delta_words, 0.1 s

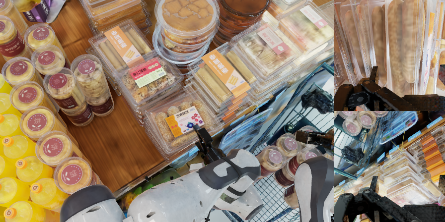R 422 782 279, 5 88 46, -99 0 11, 87. L 105 995 361, -41 39 82, -17 -92 35, 88. Camera 1238, 0 91 41, 100 0 0

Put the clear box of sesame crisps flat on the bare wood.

R right 0 L right 4 down 3 away 3 tipaway 8 tipleft 3
